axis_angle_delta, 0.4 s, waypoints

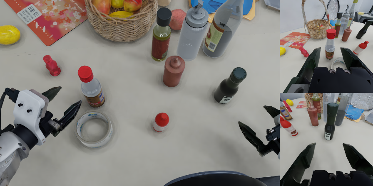R 245 -221 81, 83 35 -43, 39 -92 0, 69. L 318 182 149, 73 -60 -32, -63 -77 0, 50. Camera 99 58 668, 37 -4 -93, -12 -99 0

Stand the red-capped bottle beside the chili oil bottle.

right position: 0.0 0.0 0.0; rotation: 0.15 0.58 -0.80 0.1; gripper: 7.0
left position: 2.5 -2.5 -0.8; rotation: -0.50 0.84 -0.21 0.9; gripper: 5.6
